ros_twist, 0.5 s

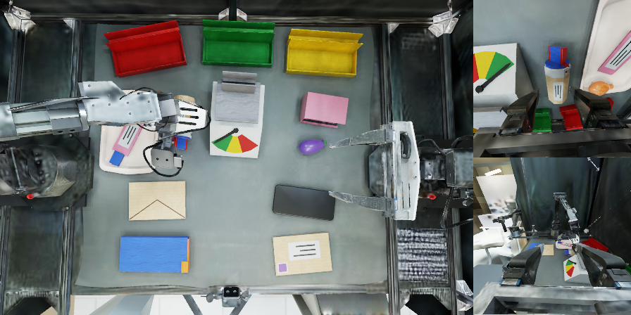R 1 -167 300, -1 100 3, 100 1 0, 66. L 143 124 57, 15 -4 -99, 10 99 -2, 66. Camera -10 -1 705, 7 -2 -100, 0 -100 2

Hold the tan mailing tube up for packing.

right_twist: {linear: {x: 0.000, y: 0.000, z: 0.000}, angular: {x: 0.00, y: 0.00, z: 0.00}}
right_gripper: {position: 0.066}
left_twist: {linear: {x: 0.005, y: 0.000, z: -0.027}, angular: {x: 0.00, y: 0.00, z: 0.00}}
left_gripper: {position: 0.066}
